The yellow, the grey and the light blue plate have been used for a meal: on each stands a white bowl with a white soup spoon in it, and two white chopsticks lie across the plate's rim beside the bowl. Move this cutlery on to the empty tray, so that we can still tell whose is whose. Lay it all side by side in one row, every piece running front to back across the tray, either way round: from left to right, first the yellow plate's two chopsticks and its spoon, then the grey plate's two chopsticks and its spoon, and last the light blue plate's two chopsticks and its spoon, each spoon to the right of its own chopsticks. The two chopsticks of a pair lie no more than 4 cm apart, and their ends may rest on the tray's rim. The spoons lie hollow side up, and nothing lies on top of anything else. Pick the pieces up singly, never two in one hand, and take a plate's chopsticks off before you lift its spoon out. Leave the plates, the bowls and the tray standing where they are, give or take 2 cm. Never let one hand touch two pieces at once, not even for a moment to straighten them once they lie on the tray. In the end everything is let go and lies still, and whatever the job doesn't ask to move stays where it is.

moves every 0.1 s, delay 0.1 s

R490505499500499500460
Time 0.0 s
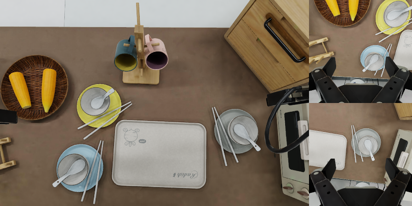C581 R583633270495600501599504511087e598591153 L405639257500600501600500506088e407588138

R479511497500499500460
R457522494500494499460
R440531492501489499460
R426539490501480498473
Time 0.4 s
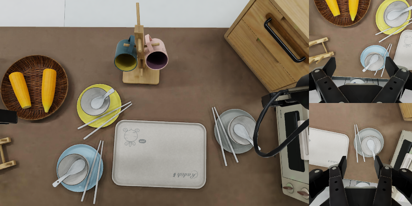C581 R576636269496600500599504516050e597591153 L405639257500600501600500506088e407588138

R422542488502473497479
R423543488502467496494
R426544489503463496500
R427544490504460496500
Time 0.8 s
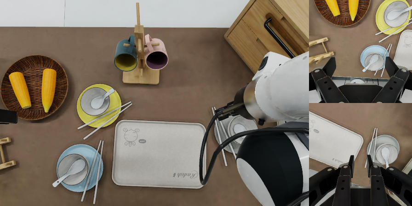C581 R553646265496600499593504537026e594591153 L405639257500600501600500506088e407588138

R427544492504459496500
R427543492504459496500
R426542493505459496500
R426542495505459496500
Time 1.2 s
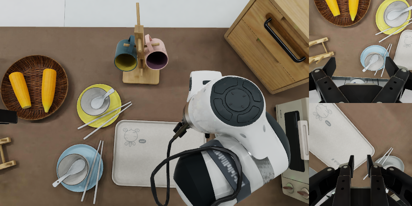C581 R525661260499600500567500575026e588593157 L405639257500600501600500506088e407588138

R425542495505459497500
R424542496505459497500
R422541498505459498500
R420539499505459499500
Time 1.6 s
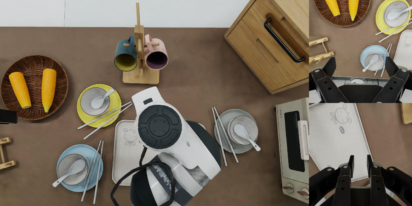C581 R504673256501600503535497593026e582596162 L405639257500600501600500506088e407588138

R418539501505459500500
R416539502505459500500
R415539502505459500500
R414540502505459501500
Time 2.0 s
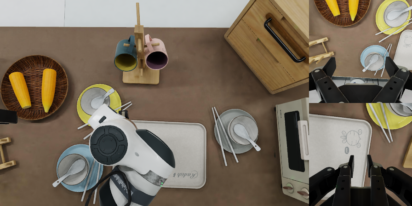C581 R477688251499600508489492599026e571604171 L405639257500600501600500506088e407588138

R413541502505460502500
R418544503504466502500
R422547504504471502500
R438545507503480502500
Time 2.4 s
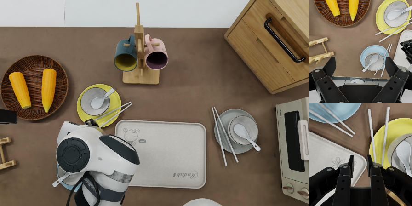C581 R454701248495599509453489587026e559617178 L405639257500600501600500506088e407588138

R452542509502487502500
R469532511502493502500
R481523513503496501500
R489514512503498501500
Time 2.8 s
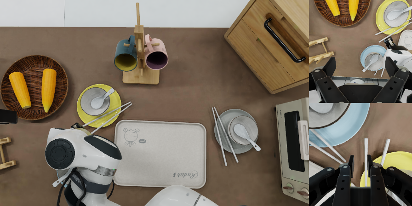C581 R441715247493599508442489581026e550629182 L405639257500600501600500506088e407588138

R492510510503498501500
R494504509503498501500
R495501508503498500500
R496499508503498500500
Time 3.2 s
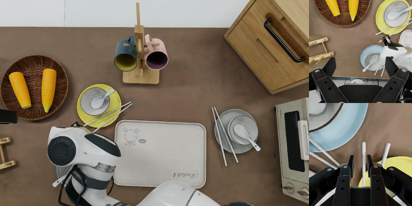C581 R440719247492599508442489580026e549633183 L405639257500600501600500506088e407588138

R496499507503499500500
R497499507503499500500
R497499507503499500500
R497500506503499500500
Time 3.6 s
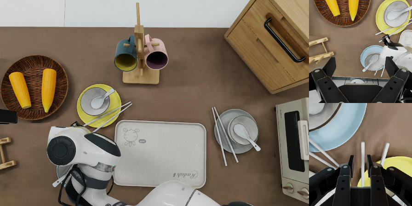C581 R440718248492599509441488580026e549633183 L405639257500600501600500506088e407588138

R497500504
R498500503
hold
hold
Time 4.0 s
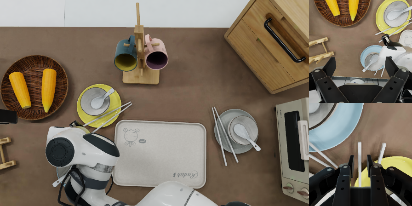C581 R439718249492599511441486579026e548634183 L405639257500600501600500506088e407588138

hold
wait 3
R501508500
R501516501
R501520500
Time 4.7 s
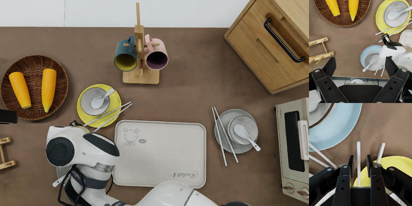C581 R439719250492599511441486579026e548634183 L405639257500600501600500506088e407588138

R502520500
R502514499
R502507498
R502501498
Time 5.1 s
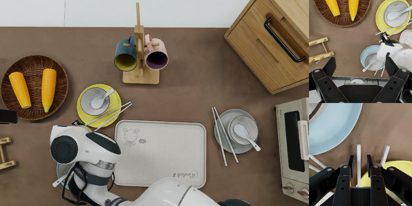C581 R439724250491599511440486579026e547636184 L405639257500600501600500506088e407588138

R502498498
R502497498500500500474
R502496498500500500474
R503496498500500500475
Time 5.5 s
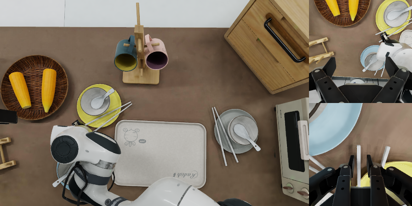C581 R438725250491599511440486579017e547637184 L405639257500600501600500506088e407588138

R503496497500500499492
R504486497500500499494
R505477496500500499494
R512465486499497499494
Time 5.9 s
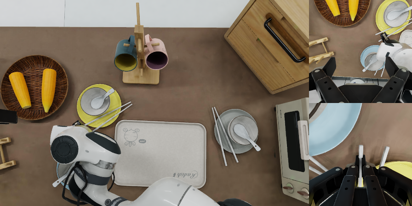C581 R438724250491599511441485579006e547636184 L405639257500600501600500506088e407588138

R520456476498493498494
R536461455496480496494
R551468439494469494494
R563480426493462492494
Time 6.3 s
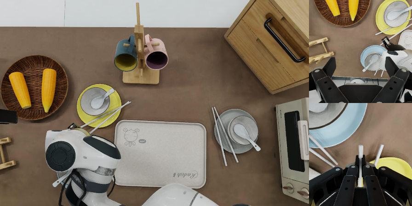C581 R439714246490599511431485571006e551629182 L405639257500600501600500506088e407588138

R570489421493458491494
R571498419495457491494
R570504420496456492494
R564512429497463493494
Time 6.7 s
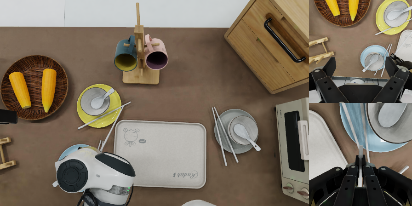C581 R452710230494600503409493541006e562615179 L405639257500600501600500506088e407588138

R558517439498470494494
R545522456499482497494
R533524469499490498494
R523522480499496500494
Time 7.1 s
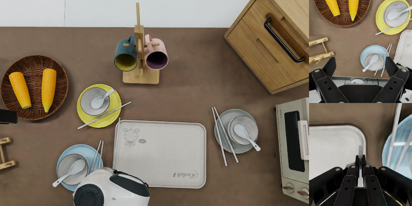C581 R466716212500600501400500507006e570606173 L405639257500600501600500506088e407588138

R516519487
R512514493
R509512496
R507511497
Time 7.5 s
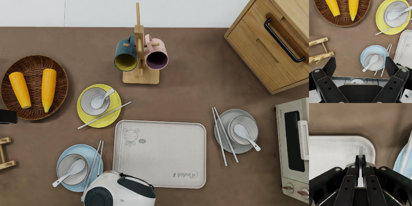C581 R469722209500600499400500505006e571605172 L405639257500600501600500506088e407588138

R506512497
R504509497
R504506497
R503503497
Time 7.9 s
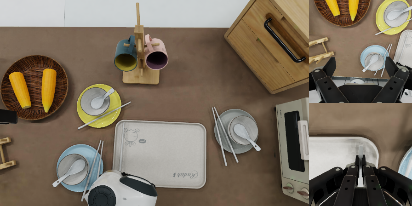C581 R470725209500600499400500504006e571606173 L405639257500600501600500506088e407588138

R503501497
R503501497
R503501497
R503500497
R503500498
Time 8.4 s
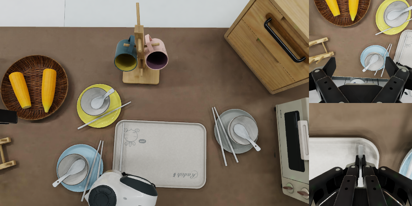C581 R470726209500600499400500504006e571606173 L405639257500600501600500506088e407588138

R503498499
R502498499
R502497500
R502497500
R502498500
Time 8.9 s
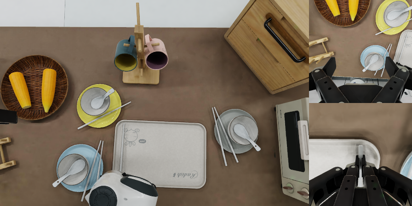C581 R470726208500600499400500504006e571606173 L405639257500600501600500506088e407588138

R501498500
R501499500
hold
hold
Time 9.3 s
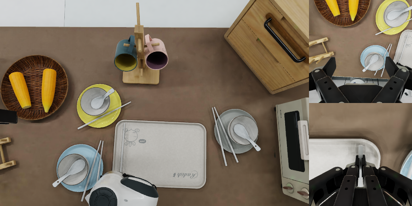C581 R471726209500600500400500505006e571605173 L405639257500600501600500506088e407588138

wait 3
R499500499500500500514
R499500499500500500508
R500501500500500500508
R500501500
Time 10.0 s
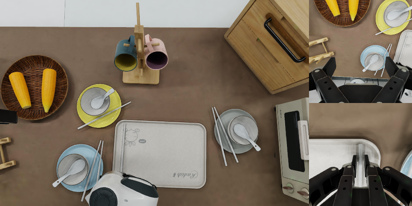C581 R471726208500600500400500505015e571605173 L405639257500600501600500506088e407588138

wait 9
R499491501
R498481501
R488473514499503500500
R478467526499506501500
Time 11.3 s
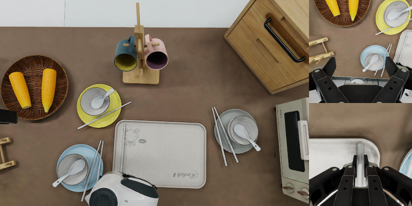C581 R471725208499600500400499505014e572605172 L405639257500600501600500506088e407588138

R464468541497520505500
R453473551495532509500
R445482556494540512512
R440489558493543514512
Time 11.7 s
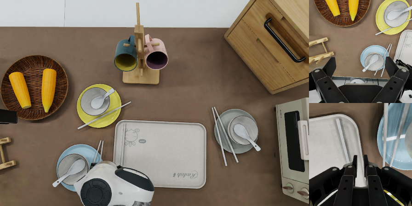C581 R464714219494600504402493520014e571606173 L405639257500600501600500506088e407588138

R436493558495545515511
R434494559497545516500
R435498558500544515500
R436501558502543514500
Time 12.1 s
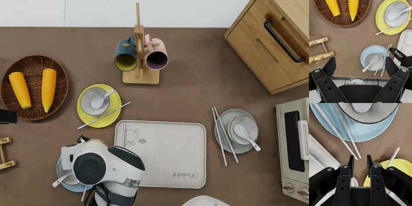C581 R447709240479597509428479566026e563615180 L405639257500600501600500506088e407588138

R445511550503533510500
R453520542503524506500
R466525529502513503500
R477527520501507501500
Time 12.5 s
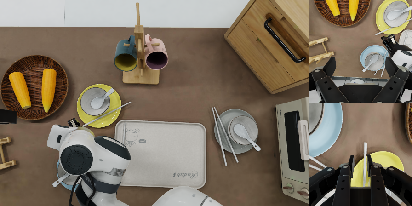C581 R434710253474595519456471585026e554625182 L405639257500600501600500506088e407588138

R486523513501503500500
R490519510
R492512507
R493508504
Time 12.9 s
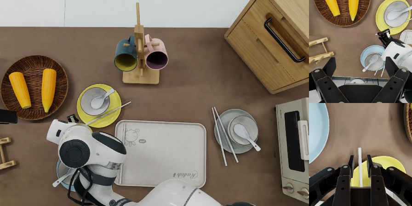C581 R431716256473594520460471587026e550632183 L405639257500600501600500506088e407588138

R494505503
R494505503
R495505503
R495505503
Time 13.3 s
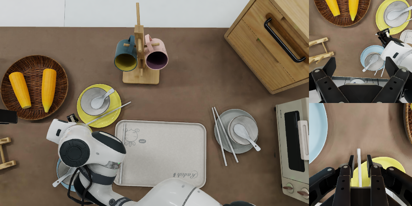C581 R430716256473594520460470587026e549633183 L405639257500600501600500506088e407588138

R496505502
R497504501
R499502501
hold
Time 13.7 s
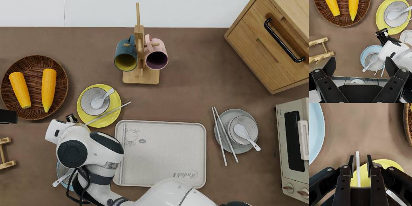C581 R429718257474594521460469586026e548635183 L405639257500600501600500506088e407588138

R502499500
R503499499
R503500499
R502500498
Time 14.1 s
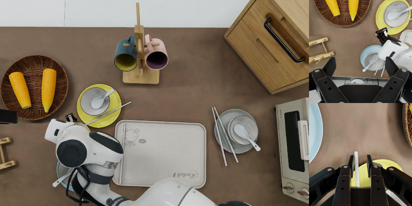C581 R429718257474594521460469586026e547635183 L405639257500600501600500506088e407588138

R502500499
R501499499
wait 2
R500509499
R499519500
R499523500
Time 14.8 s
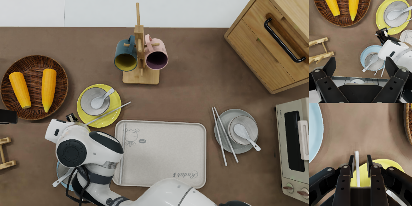C581 R429719257474594521460470586026e547635183 L405639257500600501600500506088e407588138

R499524500
R497516501
R496509502
R495503502501501503500
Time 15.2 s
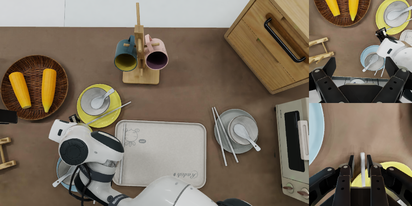C581 R430724256476595520459472587026e547637184 L405639257500600501600500506088e407588138

R495500502501501503500
R496499502501500503474
R496499502501500502474
R496499502501500502475
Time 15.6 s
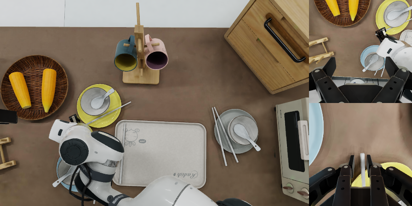C581 R430724257476595520460471587016e547638184 L405639257500600501600500506088e407588138

R497499502501500502492
R500489496501500502494
R504479490501500502494
R510471482501499501494
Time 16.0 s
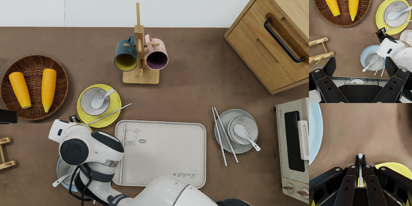C581 R429723257475595520460471587006e547637184 L405639257500600501600500506088e407588138

R516466475500497500494
R531471461497487499494
R545479450494478497494
R562487439491466494494
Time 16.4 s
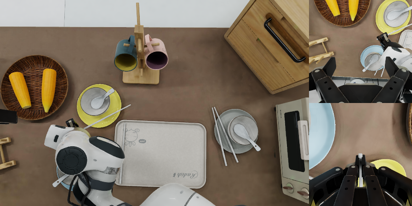C581 R431715251474595520455470584006e551629182 L405639257500600501600500506088e407588138

R573491431489459493494
R579493424490454490494
R582493421491452489494
R581494419493451488494
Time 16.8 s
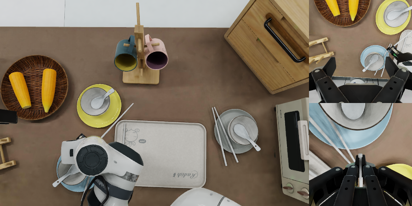C581 R445712238476597503428480567006e563618182 L405639257500600501600500506088e407588138

R580495420494450488494
R574502427496457489494
R567507435497463491494
R553516451498475494494
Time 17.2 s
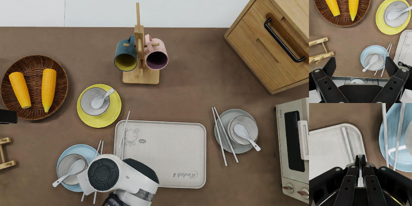C581 R468712215493599488403496522006e575606176 L405639257500600501600500506088e407588138

R540522464498485497494
R526523478499492499494
R514521487499495502494
R507517493499497503494
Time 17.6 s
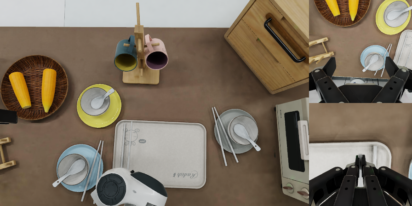C581 R479719205502599486400503507006e578602172 L405639257500600501600500506088e407588138

R504515498500497503494
R501514499500497503494
R500514500500497503494
R498511499500497503494
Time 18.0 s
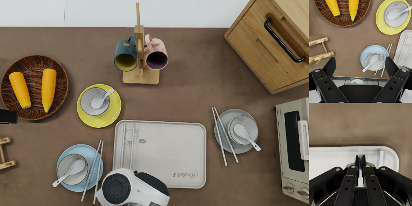C581 R481723204502599486400503507006e578603172 L405639257500600501600500506088e407588138

R497507499500497503494
R497504499501497503494
R497502499501497503494
R498502499501497502494
